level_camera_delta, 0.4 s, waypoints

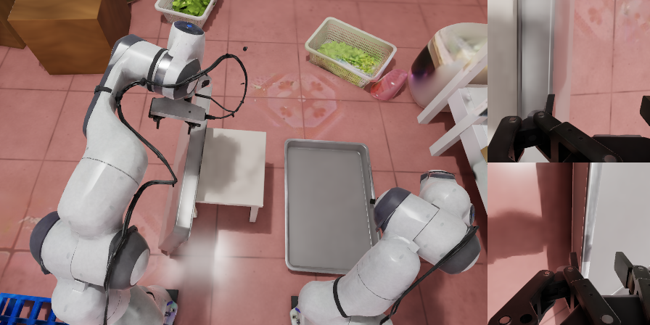R 588 1198 416, -52 77 37, -82 -58 5, 44. L -195 797 508, -24 95 -19, -97 -24 4, 88. Camera 1259, 2 89 45, 100 -3 0

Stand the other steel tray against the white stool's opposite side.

R501516505501499500501 L441491480507501490501
